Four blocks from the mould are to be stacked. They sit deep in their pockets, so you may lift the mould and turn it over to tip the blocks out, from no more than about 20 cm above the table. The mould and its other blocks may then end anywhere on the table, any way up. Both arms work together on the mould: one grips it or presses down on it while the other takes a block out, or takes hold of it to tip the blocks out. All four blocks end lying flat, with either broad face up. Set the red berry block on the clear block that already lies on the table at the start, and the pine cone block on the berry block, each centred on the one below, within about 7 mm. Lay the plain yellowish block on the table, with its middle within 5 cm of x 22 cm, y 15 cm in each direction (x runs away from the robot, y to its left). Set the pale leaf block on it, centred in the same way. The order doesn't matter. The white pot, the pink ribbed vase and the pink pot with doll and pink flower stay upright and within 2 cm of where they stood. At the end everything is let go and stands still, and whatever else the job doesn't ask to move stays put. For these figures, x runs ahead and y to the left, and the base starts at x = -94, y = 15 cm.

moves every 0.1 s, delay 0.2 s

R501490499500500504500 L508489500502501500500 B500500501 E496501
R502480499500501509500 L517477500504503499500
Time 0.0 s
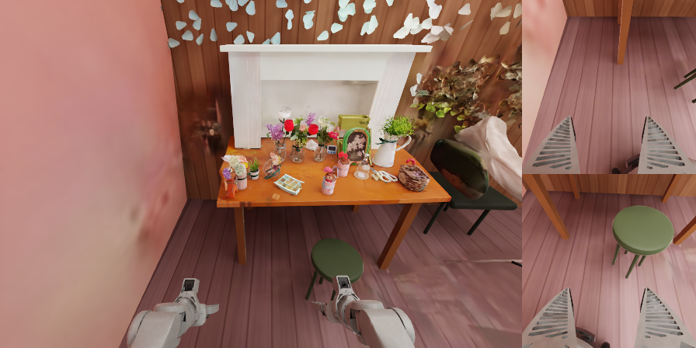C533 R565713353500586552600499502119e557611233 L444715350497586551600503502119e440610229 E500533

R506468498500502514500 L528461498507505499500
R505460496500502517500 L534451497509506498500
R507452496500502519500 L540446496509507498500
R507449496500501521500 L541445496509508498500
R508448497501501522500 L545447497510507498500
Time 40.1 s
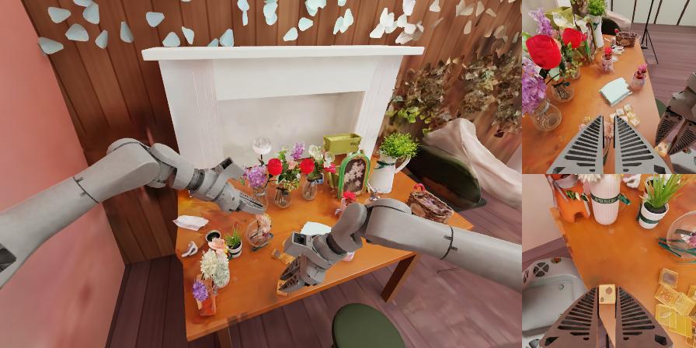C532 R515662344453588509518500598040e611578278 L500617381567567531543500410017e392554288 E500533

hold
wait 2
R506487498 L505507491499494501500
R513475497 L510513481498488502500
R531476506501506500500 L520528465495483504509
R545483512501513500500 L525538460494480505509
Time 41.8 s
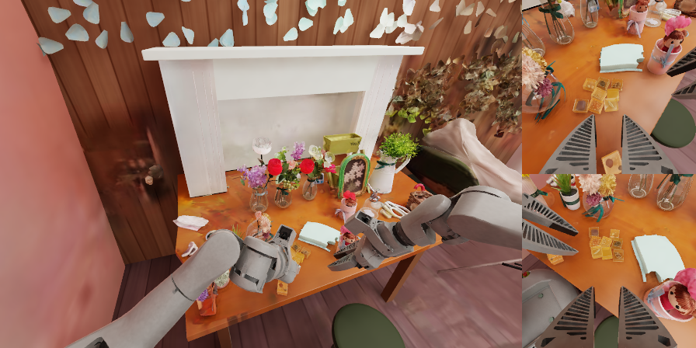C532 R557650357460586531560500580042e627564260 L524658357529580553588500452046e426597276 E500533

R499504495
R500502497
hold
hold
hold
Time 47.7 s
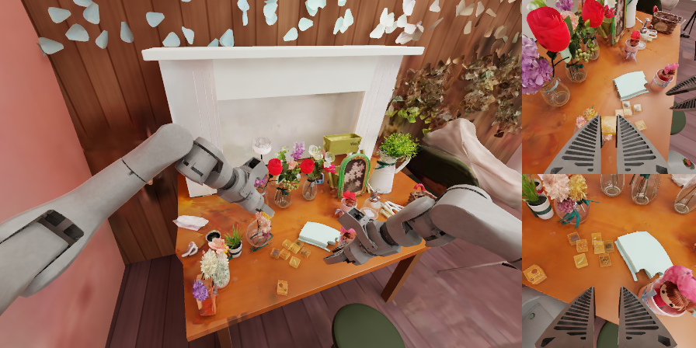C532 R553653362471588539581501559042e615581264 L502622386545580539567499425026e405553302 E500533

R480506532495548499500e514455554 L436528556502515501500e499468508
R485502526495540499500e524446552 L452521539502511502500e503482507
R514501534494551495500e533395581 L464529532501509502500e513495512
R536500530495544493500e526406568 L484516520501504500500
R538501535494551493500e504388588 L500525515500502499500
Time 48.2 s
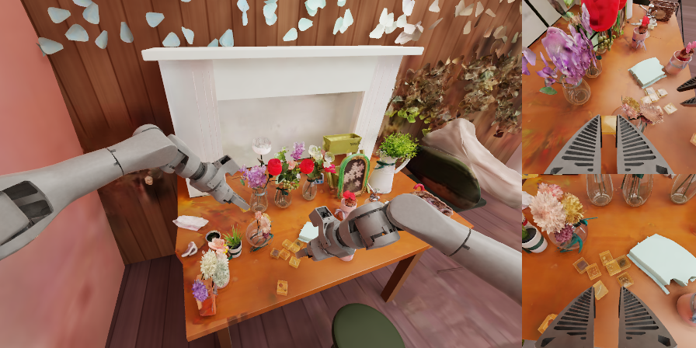C532 R532655368478587544594507534042e607581278 L481633404550580532553501415026e403541305 E500533

R541500545495559492500e474379603 L506539516
R540498554496565490500e444384608 L506546514
R547494566498570486500e419396603 L509539511500502500500
R556486575502564482500e415414584 L508533508
R551477575506553482500e418437562 L507529507
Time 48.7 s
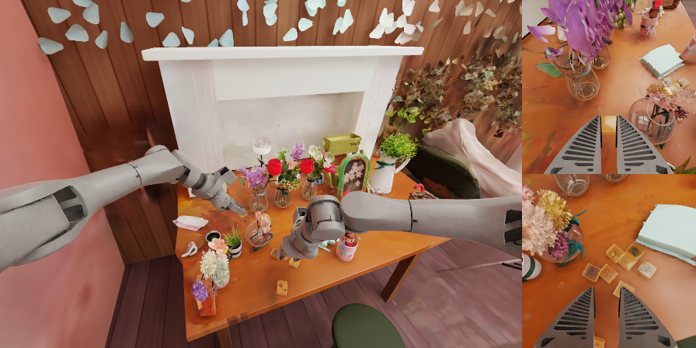C532 R522663368492594532598512487042e602560301 L482650412551580531551501414026e413546310 E500533

R535474559508532487500e444463535 L505518504
R491476536508507497500 L503508500
R482495507503497501500 L501501499
R485499502501497502500
R485499503501497502500
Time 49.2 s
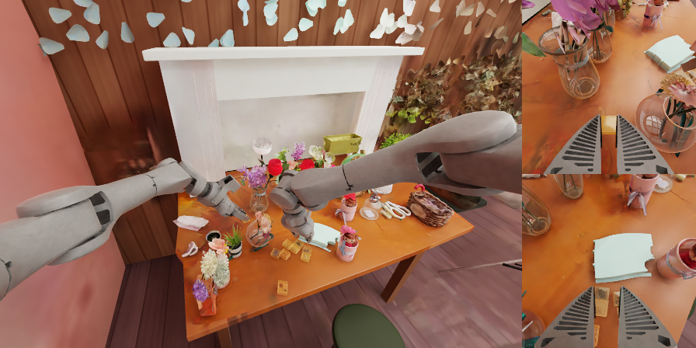C532 R539657386525591532582498442042e582543318 L483657414552580531551501414026e421549313 E500533

R485499504501497502500
R488500502
R492501500
R496501500
R498501500
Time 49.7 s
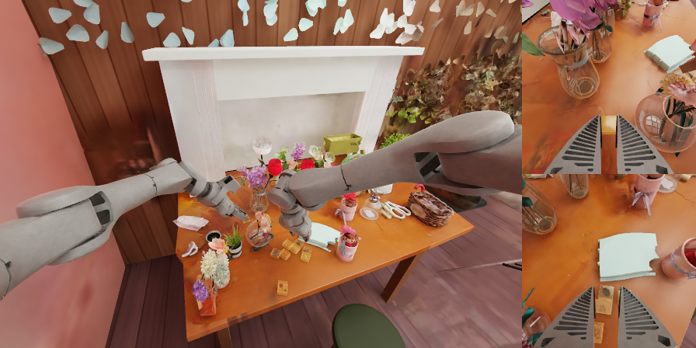C532 R535657387523591534583500444042e581543318 L483657414552580531550501414026e421549313 E500533

hold
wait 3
R497505500501507499500 L501505501
R495510499502513498500 L502510501
R496512498502511498500 L503513501
R498510499502507498500 L504513501
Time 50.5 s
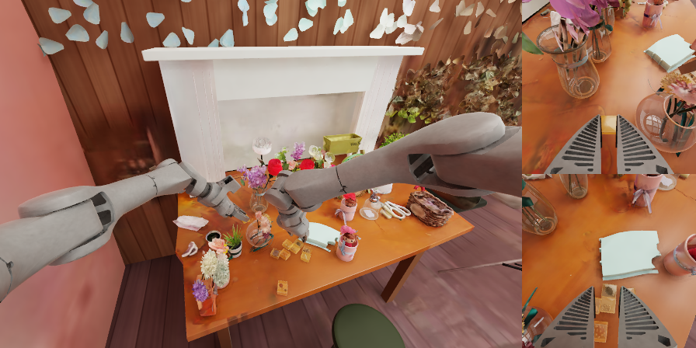C532 R533659388527590533577500436042e577545319 L483659414552580531550501414026e423550314 E500533

R503510499500504499500 L504511501
R505510500 L503509501
R505510501 L502507501
R504510500 L501507501
R504510500 L502507500
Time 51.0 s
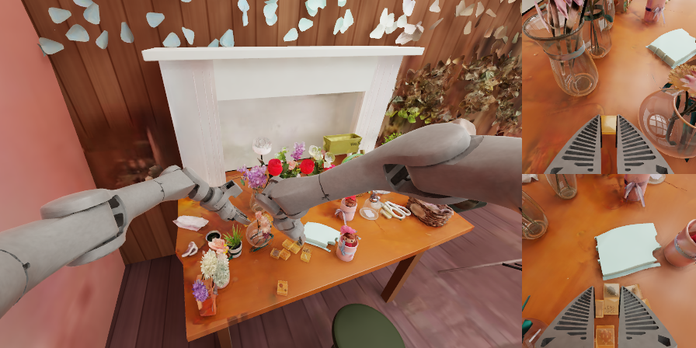C532 R534663389529590533574500433042e571548319 L485663414552580531550501414026e428552315 E500533

R505510501e502513496 L502507500
R504507500e502511496 L501504500
R505505496
R504502498
R503500499
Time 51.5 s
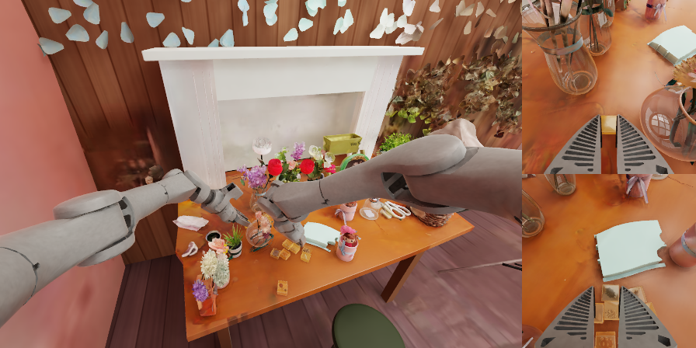C532 R534666389529590533574500433042e571552318 L485666414552580531550501413026e430553316 E500533

R503500499
R502500499
R501500499
hold
hold
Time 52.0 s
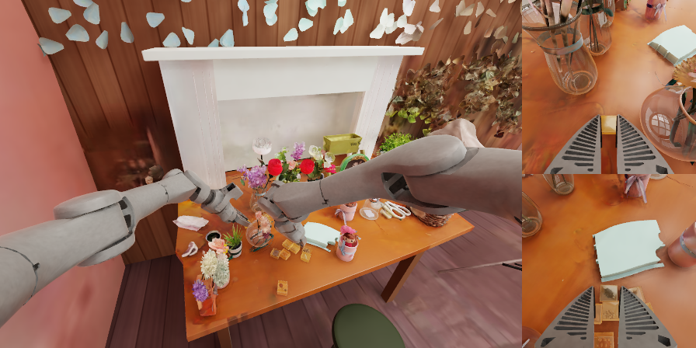C532 R535666389530590532574500433042e572552318 L485666414552580531550501414026e430553316 E500533

R501500499500500500495 L500500500500499499514
R501500500500500500495 L500500500500499499514
R501500500500501500491 L501499501500500499510
R500500501501501500491 L502498501
R500500500500500500491 L501498501
R500501499500500500491
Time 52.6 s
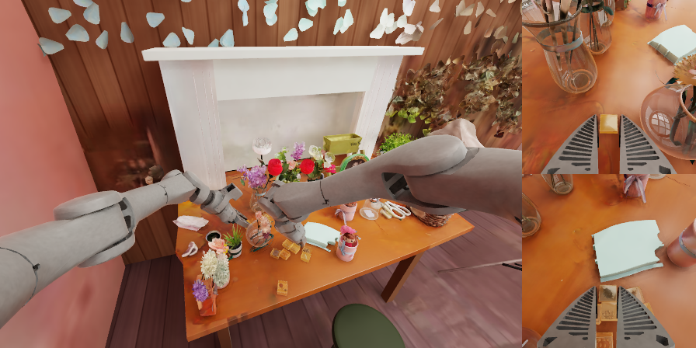C532 R535666389530590532573500432028e572552318 L485666414552580531550500414038e430553315 E500533

R500501500500500500491
R500500500500500500491
R500500500500500500495
R500500500500500500495
R501485498500498500495 L497488498
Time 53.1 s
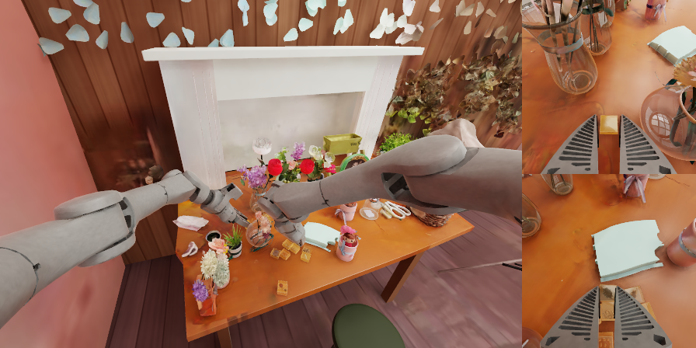C532 R535666389530590532574500432025e573550318 L485666414552580531550500414038e429552315 E500533

R501469495500497500506 L495476497
R492461480501489500500 L490463495
R482461463502481500500 L489456492
R475470448501480501500 L488448487500498501500
R474477444501483501500 L488444484
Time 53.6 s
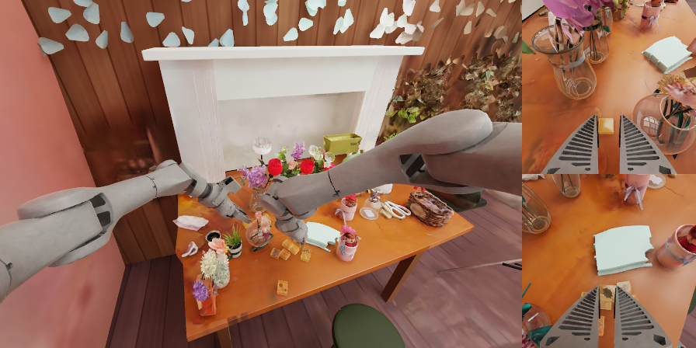C532 R531654376524590537585499447025e577539320 L484650411553579530550499414038e415547310 E500533

R474486441501484500500 L493443478500497502500
R474492438501484500500 L498444474501495501500e467489477
R475500439500485500500 L512454468501493501500e476500479
R477506440500486500500 L521472460499492502500
R482508453500488500500e470497505 L522485464498495502500
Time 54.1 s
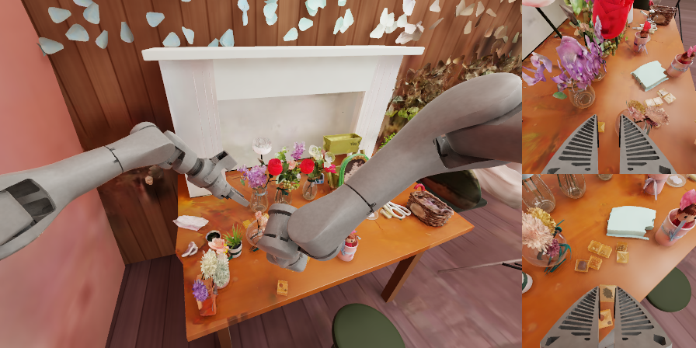C532 R520650348514590542595500470025e578531320 L485623402551578536557501418038e401541303 E500533

R486510462500491500500e472498504 L517491473499497502500
R491504483501495501500 L510498485
R495501494 L504503492
R497500499 L500503498
R498500500
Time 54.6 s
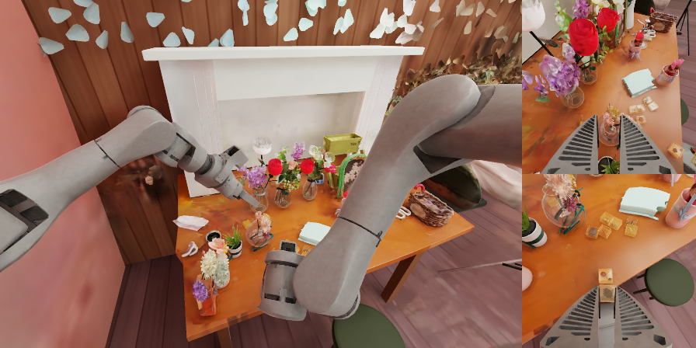C532 R515653334508590543598500482025e569530322 L492617392547580538562500421038e399545300 E500533

R498500500
R498500500
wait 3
R501502511
R502505522
R504506525
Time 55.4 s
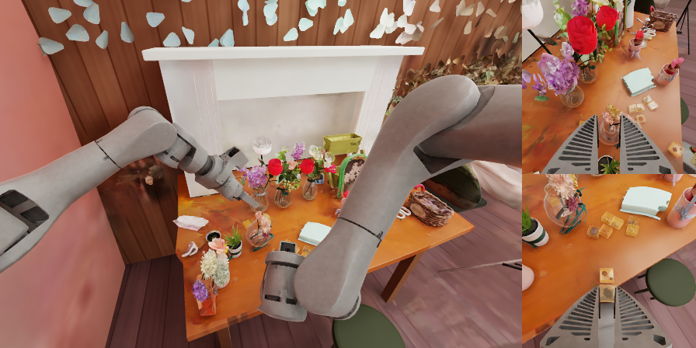C532 R514654336507590543598501482025e570530322 L492617391547580538562501421038e399545300 E500533

R505506523
R504508516
R503509510
R502507503
R501503500
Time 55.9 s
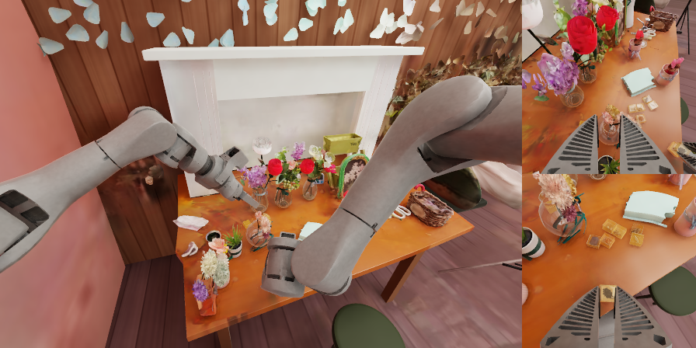C532 R516657344507590544598501482025e573531321 L492617391547580538562501421038e399545300 E500533

hold
hold
hold
hold
R500500500500500499519
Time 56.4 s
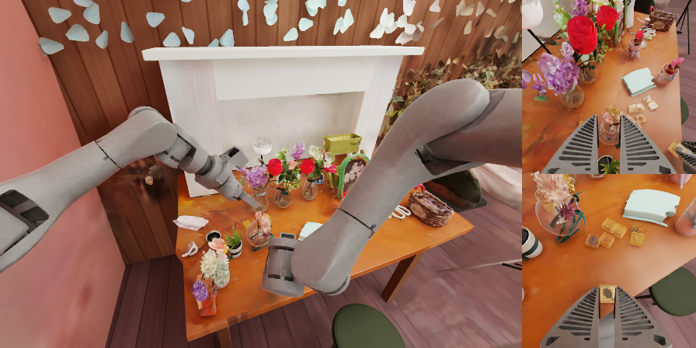C532 R516658344508590543598501482025e573531321 L492617391547580538562501421038e399545300 E500533

R500500500500500499519
R501500499500500500513
hold
hold
hold
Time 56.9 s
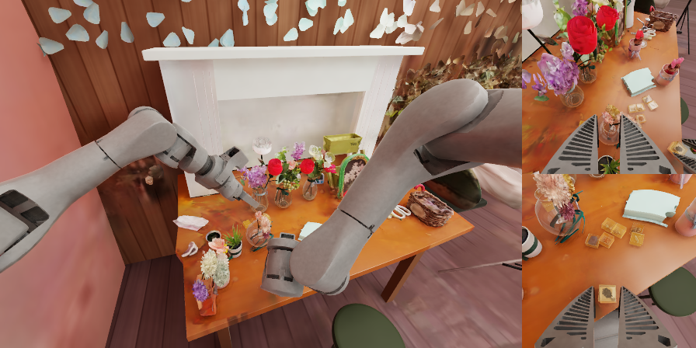C532 R516658344508590543598500482042e573531321 L492617391547580538562501421038e399545300 E500533

hold
R499486495
R497472488
R519470494498493499500 L512503499500498500500
R543476501496486499500 L524507497500497500500e512505509
R558480508495482499500 L544514490498496499500e522515514
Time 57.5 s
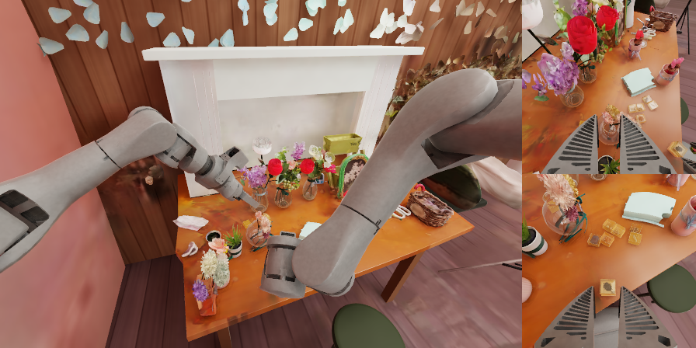C532 R521651340506591541599499489042e581521317 L494618391546580539564501423038e403548302 E500533

R562481513496481500500 L549513494500493499500
R564482515496480500500 L555521486499492499500
R563481515495480500500 L557531478498491499500e540538508
R562481517496481500500e546473444 L551538473498490499505e534536501
R562482517497481500500e558507438 L542539475499487499505
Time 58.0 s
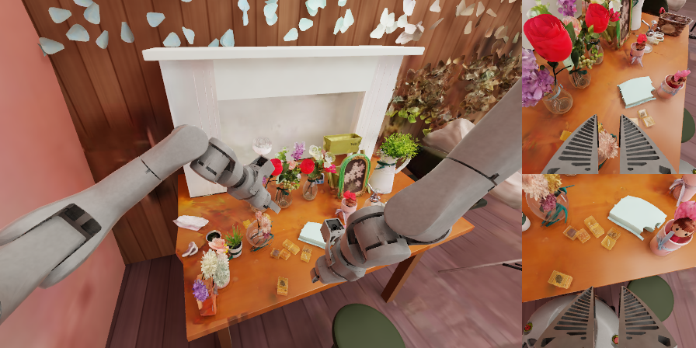C532 R553646343493595531597499526042e607501299 L518628386539580545574502433038e416562305 E500533

R550488511497487500500 L534545470499488498500
R539491507497492500500 L533548463498489498500e523538482
R519494504498496500500e518519479 L525547466499490499500e522534481
R507497503 L523541471500491499500
R500499502 L518533476499493499500
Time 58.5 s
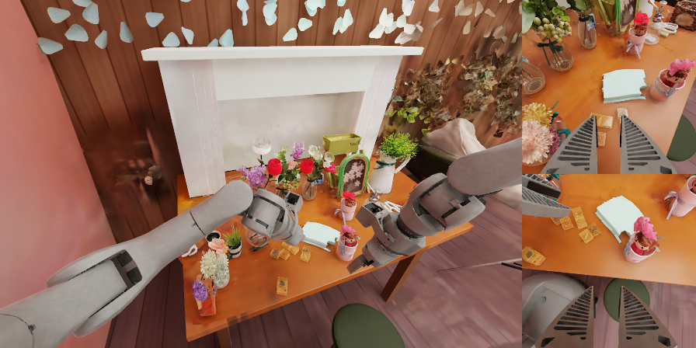C532 R571642347488596524590500544042e623502282 L531648374531580552585501448041e428578300 E500533

Re508517491 L514526481499495499500
Re508516491 L506515490499497500500
R502502497 L503508493e509512488
L500503498
R500498502 L500503499
